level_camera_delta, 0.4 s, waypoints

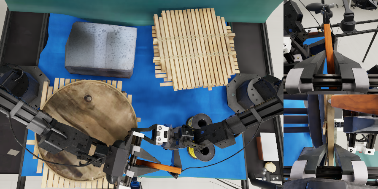R 8 591 21, -99 1 10, -1 -100 1, 9. L 69 552 -72, 95 18 -25, -26 1 -97, 13. Camera 791, 5 97 23, 100 -5 0

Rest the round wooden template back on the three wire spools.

R501501498501499500495 L503489512499498498495
